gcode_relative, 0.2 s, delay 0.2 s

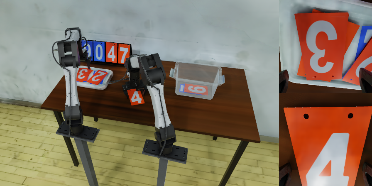R 330 13 14, -1 0 -100, 47 -88 0, 96. L 427 402 81, -1 0 -100, 22 -97 0, 97. Camera -619 -273 943, 71 19 -68, 26 -97 0

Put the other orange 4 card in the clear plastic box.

T1 G91 G1 X-0.5 Y0.7 Z1.1 A0.5 B0.1 C0.0 S91.6
T2 G91 G1 X-0.3 Y-0.1 Z-0.3 A0.0 B0.0 C0.0 S97.0
